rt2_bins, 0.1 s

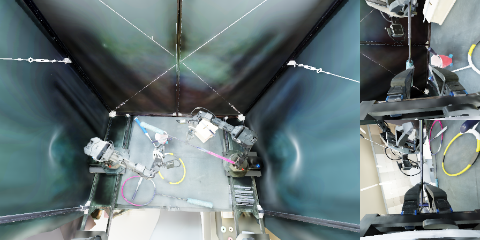R 75 -70 282, -83 47 -29, 25 -15 -96, 5. L 63 87 259, 90 -29 -32, -35 -5 -93, 37. Camera -234 -14 1242, 45 -1 -89, 2 -100 2

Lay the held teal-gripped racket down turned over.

0 131 125 116 110 116 120 255 132 132 126 126 147 141 90
